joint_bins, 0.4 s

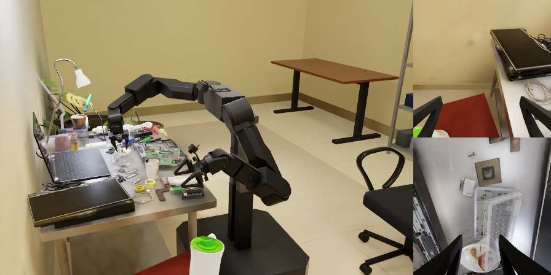R joints -92 39 111 -74 -83 52 67, 581 -232 68, -11 1 -99, 99 -5 -11, 45. L joints -17 -32 41 131 51 -3 -60, 431 411 174, 93 -1 -37, 0 -100 3, 99. Torso joints 140. Base. Camera 744 1656 806, -30 -89 -34, -95 32 0

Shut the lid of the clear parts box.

137 130 128 121 141 121 120 118 128 128 128 128 128 128 128 253 128 128 128 128
